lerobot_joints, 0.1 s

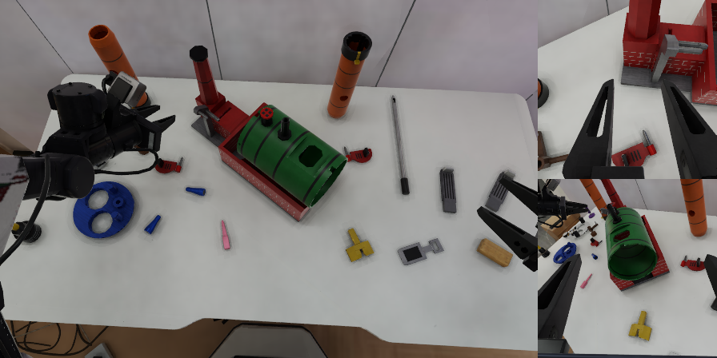R joints -23 95 -19 -58 68 10, 316 -301 280, 71 70 -9, 61 -67 -41, 97. L joints -4 127 -64 -30 -22 14, 517 232 156, 74 -43 -52, -51 -86 -2, 38. Camera 146 11 729, 39 1 -92, 4 -100 0
{"right_j1.pos": -23.3, "right_j2.pos": 94.8, "right_j3.pos": -19.5, "right_j4.pos": -58.2, "right_j5.pos": 67.9, "right_j6.pos": 9.7, "right_grip.pos": 99, "left_j1.pos": -3.6, "left_j2.pos": 127.4, "left_j3.pos": -64.3, "left_j4.pos": -29.6, "left_j5.pos": -22.4, "left_j6.pos": 14.2, "left_grip.pos": 39}

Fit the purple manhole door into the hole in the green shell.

{"right_j1.pos": -23.3, "right_j2.pos": 94.8, "right_j3.pos": -19.5, "right_j4.pos": -58.2, "right_j5.pos": 67.9, "right_j6.pos": 9.7, "right_grip.pos": 100, "left_j1.pos": -0.7, "left_j2.pos": 129.1, "left_j3.pos": -63.3, "left_j4.pos": -32.1, "left_j5.pos": -19.1, "left_j6.pos": 11.8, "left_grip.pos": 40}
